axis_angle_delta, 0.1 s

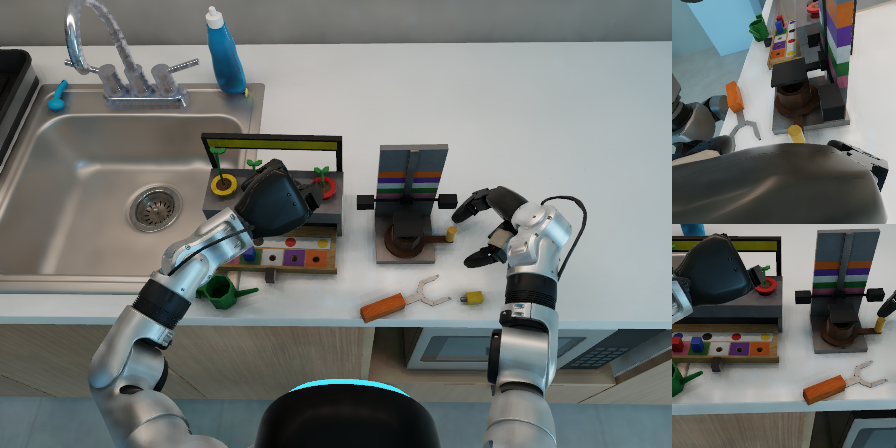R 389 -168 46, -18 86 -48, 96 5 -27, 91, tips -44 28 120, -48 130 116, -61 44 48. L 410 110 116, 59 5 -81, 21 -97 10, 25, tips 39 71 122, 39 101 116, 60 45 47. Camera 2 -2 722, 51 4 -86, 5 -100 -2

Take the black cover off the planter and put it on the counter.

right position: 0.0 0.0 0.0; rotation: 0.18 0.63 0.76 0.1; gripper: 9.6; thumb: 0.0 0.0 0.0; index: 0.0 -0.1 0.0
left position: 1.5 -0.1 0.3; rotation: -0.10 -0.84 0.53 3.0; gripper: 3.1; thumb: 0.0 0.1 0.0
